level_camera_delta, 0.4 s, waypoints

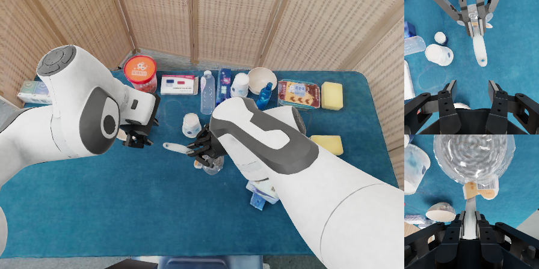R -22 692 217, -70 71 3, -4 0 -100, 14. L -137 623 247, 26 97 1, -24 8 -97, 47. Camera 854, 1 93 36, 100 -1 0

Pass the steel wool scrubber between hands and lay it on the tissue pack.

R589459478516453472486 L339546535521548510495
